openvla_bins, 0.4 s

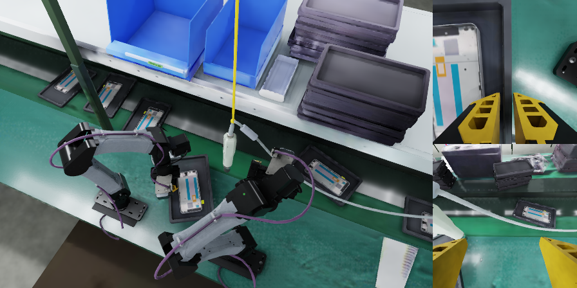R 177 78 974, 29 -34 89, 93 32 -19, 93. L -169 164 1198, 10 80 59, -99 13 0, 13. Camera 1152, 0 -56 -83

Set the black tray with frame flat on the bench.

128 128 128 128 128 128 255 124 161 110 128 157 171 0
